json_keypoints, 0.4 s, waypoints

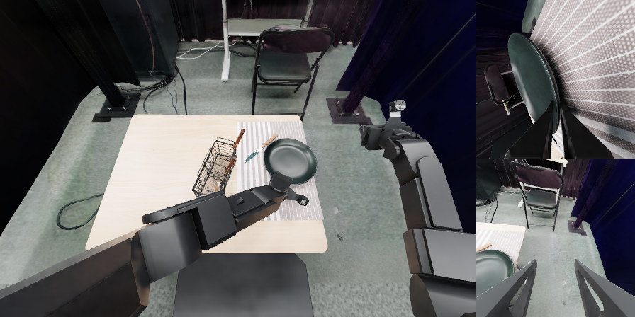R 609 -405 213, 84 -11 -53, -3 -99 15, 60. L 514 -141 19, 64 -35 -68, -60 32 -73, 10. Base. Camera 217 25 695, 50 0 -87, 0 -100 0
{"right": {"points": [507.5, -391.8, 276.0, 609.8, -365.2, 206.5, 607.6, -443.9, 218.8]}, "left": {"points": [436.9, -99.2, 101.0, 505.0, -136.4, 8.3, 522.9, -146.1, 30.1]}, "base": [0.0, 0.0, 0.000]}

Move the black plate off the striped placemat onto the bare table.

{"right": {"points": [507.6, -391.8, 276.1, 609.7, -365.4, 206.5, 607.6, -443.6, 218.8]}, "left": {"points": [435.0, -104.0, 114.7, 506.7, -142.7, 26.0, 518.6, -149.1, 40.7]}, "base": [-0.1, 0.2, 0.000]}
